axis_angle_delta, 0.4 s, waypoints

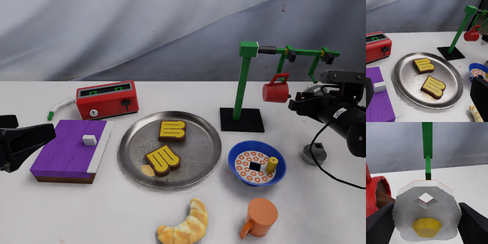R 495 -323 122, 94 -4 -35, -7 -99 -9, 60. L 281 232 244, 78 -54 -32, -48 -84 25, 99. Camera 17 -5 497, 73 0 -68, -1 -100 -1

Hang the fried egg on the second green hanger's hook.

right position: 0.2 -0.3 0.5; rotation: 0.00 -0.98 -0.20 0.9; gripper: 2.0
left position: 0.2 0.3 -0.2; rotation: 0.46 -0.19 0.87 0.9; gripper: 9.9
